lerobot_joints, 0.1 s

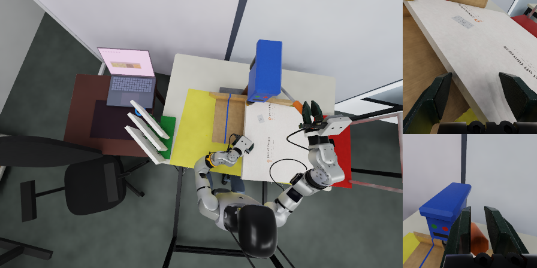R joints -119 -48 22 35 61 68 -13, 430 -133 453, 98 20 -5, 21 -98 8, 17. L joints -59 25 -21 -16 -100 60 56, 326 -41 149, 64 -59 -48, -56 -79 23, 61. Camera 234 196 884, 13 2 -99, 12 -99 0
{"right_j1.pos": -118.5, "right_j2.pos": -48.0, "right_j3.pos": 21.9, "right_j4.pos": 35.3, "right_j5.pos": 60.6, "right_j6.pos": 67.7, "right_j7.pos": -12.6, "right_grip.pos": 22, "left_j1.pos": -59.0, "left_j2.pos": 24.7, "left_j3.pos": -20.9, "left_j4.pos": -16.4, "left_j5.pos": -100.0, "left_j6.pos": 60.5, "left_j7.pos": 55.9, "left_grip.pos": 76}

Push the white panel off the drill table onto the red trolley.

{"right_j1.pos": -118.5, "right_j2.pos": -48.0, "right_j3.pos": 21.9, "right_j4.pos": 35.3, "right_j5.pos": 60.6, "right_j6.pos": 67.7, "right_j7.pos": -12.6, "right_grip.pos": 20, "left_j1.pos": -61.4, "left_j2.pos": 17.4, "left_j3.pos": -21.9, "left_j4.pos": -12.3, "left_j5.pos": -95.9, "left_j6.pos": 61.7, "left_j7.pos": 54.5, "left_grip.pos": 75}
